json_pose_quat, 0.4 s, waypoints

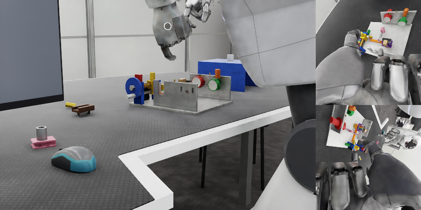R 460 -213 266, -51 41 -76, -86 -15 49, 29, tips -52 -77 196, -49 -114 196, -28 -79 94, -8 -80 88, 11 -86 81. L 353 63 207, 45 -83 -33, -55 3 -84, 68, tips -58 61 193, -58 142 194, -26 85 90, -5 87 85, 13 92 75. Camera -397 926 251, 67 -72 -20, -73 -68 0
{"right": {"position": [0.460, -0.213, 0.266], "rotation": [0.031, 0.675, -0.650, -0.348], "gripper": 0.029, "thumb": [-0.052, -0.077, 0.196], "index": [-0.049, -0.114, 0.196], "middle": [-0.028, -0.079, 0.094], "ring": [-0.008, -0.080, 0.088], "little": [0.011, -0.086, 0.081]}, "left": {"position": [0.353, 0.063, 0.207], "rotation": [0.004, -0.386, 0.717, -0.580], "gripper": 0.068, "thumb": [-0.058, 0.061, 0.193], "index": [-0.058, 0.142, 0.194], "middle": [-0.026, 0.085, 0.090], "ring": [-0.005, 0.087, 0.085], "little": [0.013, 0.092, 0.075]}}

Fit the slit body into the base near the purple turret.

{"right": {"gripper": 0.031, "thumb": [-0.052, -0.078, 0.196]}, "left": {"position": [0.354, 0.069, 0.208], "rotation": [0.023, -0.226, 0.807, -0.545], "gripper": 0.070}}
